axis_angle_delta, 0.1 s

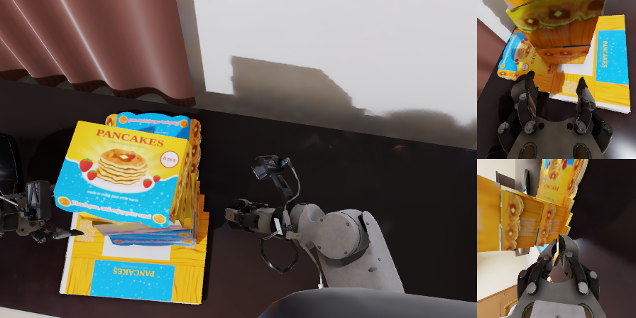R 375 119 77, 12 85 -50, 36 -51 -78, 2. L 331 415 78, 31 -81 -50, -95 -27 -16, 75. Camera 171 68 1066, 31 5 -95, 16 -99 0

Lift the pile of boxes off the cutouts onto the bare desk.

right position: 0.0 0.8 -0.6; rotation: 0.99 -0.05 -0.15 0.2; gripper: 0.2
left position: 0.1 -0.7 -0.7; rotation: -0.72 -0.63 -0.28 0.1; gripper: 7.5
